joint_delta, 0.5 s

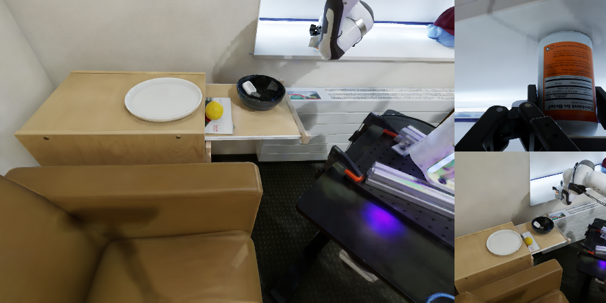R joints 11 66 -48 -112 5 199 54, 590 -455 141, 36 -70 -61, 89 46 -1, 50. Camera 110 614 492, 48 -49 -73, -68 -74 5

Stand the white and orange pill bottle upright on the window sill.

R495527501536510499505460
